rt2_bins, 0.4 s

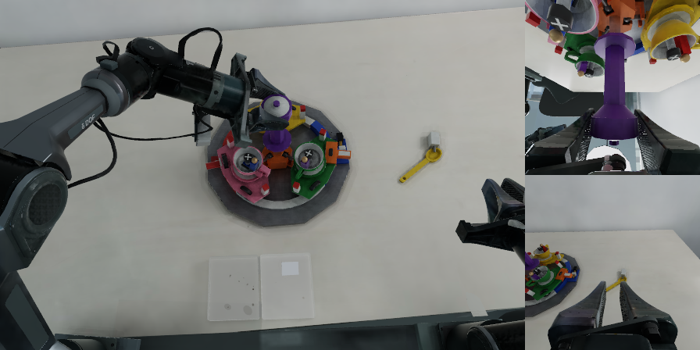R 189 -305 222, 91 1 -42, 0 -100 -2, 18. L 369 -20 174, 2 -82 -56, 100 2 1, 50. Camera 2 0 695, 43 2 -90, -4 -100 -4

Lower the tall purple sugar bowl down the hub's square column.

0 128 128 128 128 128 128 210 127 128 116 128 128 128 233
